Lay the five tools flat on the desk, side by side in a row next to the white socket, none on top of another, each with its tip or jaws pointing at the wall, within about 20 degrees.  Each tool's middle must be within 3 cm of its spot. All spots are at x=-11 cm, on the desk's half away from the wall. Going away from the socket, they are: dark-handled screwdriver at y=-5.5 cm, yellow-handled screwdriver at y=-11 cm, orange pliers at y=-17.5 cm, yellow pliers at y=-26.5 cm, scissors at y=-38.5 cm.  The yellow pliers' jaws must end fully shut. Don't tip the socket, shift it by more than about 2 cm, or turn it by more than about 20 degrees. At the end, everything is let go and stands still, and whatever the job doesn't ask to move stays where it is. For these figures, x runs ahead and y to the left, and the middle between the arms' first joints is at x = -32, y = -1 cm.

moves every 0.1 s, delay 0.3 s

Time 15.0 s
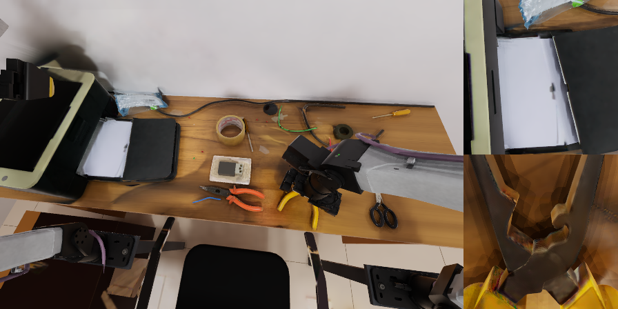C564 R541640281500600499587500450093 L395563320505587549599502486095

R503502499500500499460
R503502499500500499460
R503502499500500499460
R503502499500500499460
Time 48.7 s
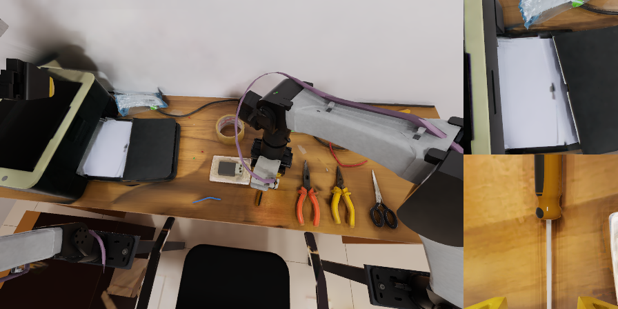C564 R515628297495597478405502531033 L395563320505587549599502486094

R500484502503500502500
R499484502503500502500
R499487502503500502500
R499492502
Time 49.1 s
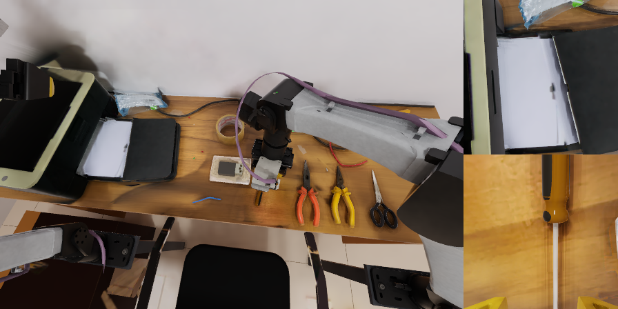C564 R515628296496597478405503531033 L395563320505587549599502486094

R500497502
R500502501
R500503501
R500503501
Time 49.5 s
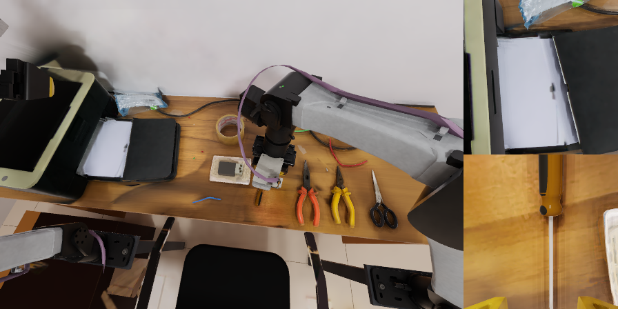C564 R515624296493598480405500531033 L395563320505587549599502486094

R500503501
R500502501
R500502501
R500502501
R500502501
R500502500
R500502500
R500502500
R500502500
R500502500
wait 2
R504502504500502500500
R513503517501506500500
R528504537504513501500
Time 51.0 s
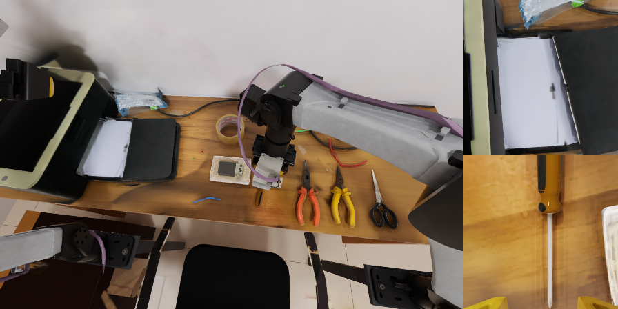C564 R515624297493598481405500531033 L395563320505587549599502486094

R548504557507520501500
R568504573510527501500
R584499581514532502500
R597494582518535502500
R609489578520537501500
